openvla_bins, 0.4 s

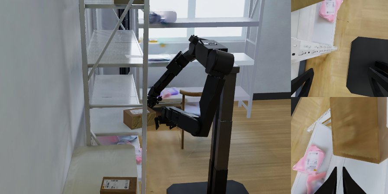R 20 96 2417, -35 87 -35, -69 -49 -53, 9. L 119 206 2124, -19 69 70, 97 0 25, 92. Camera 1030, 0 -94 -34

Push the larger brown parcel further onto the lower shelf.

156 135 109 129 134 130 24 107 143 45 102 139 69 254
